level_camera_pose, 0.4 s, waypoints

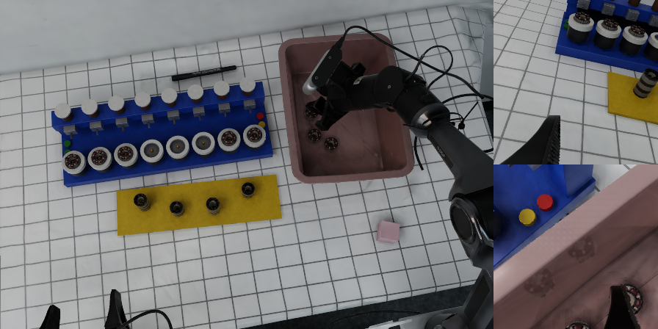R 138 874 410, -47 83 30, 53 -1 85, 34. L -257 809 20, -12 37 92, 96 -21 21, 100. Camera 953, 0 95 30, 100 0 0
R534718353453583530553499585034 L436702255488537592596479521100

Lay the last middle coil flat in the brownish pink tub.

R510703344448580530551501586033
